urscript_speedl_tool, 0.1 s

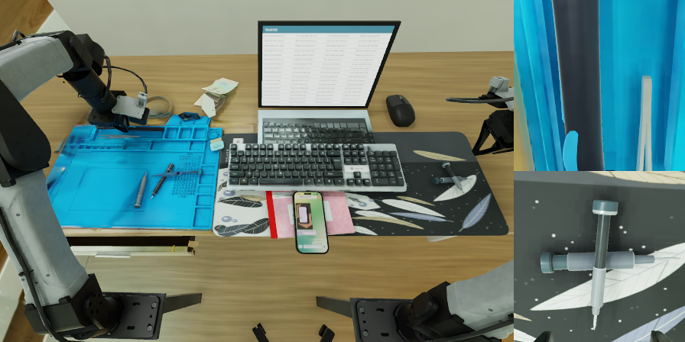R 488 423 264, 1 100 1, 100 -1 7, 37. L -382 525 407, 0 100 2, -3 2 -100, 12. Camera 551, -1 89 45, 100 1 0

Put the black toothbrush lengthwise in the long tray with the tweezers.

speedl(in_tool([0.000, 0.000, 0.000, 0.00, 0.00, 0.00]), a=5) # right
rq_move(156) # right
speedl(in_tool([0.004, -0.003, -0.002, 0.02, 0.05, -0.01]), a=5) # left
rq_move(188) # left
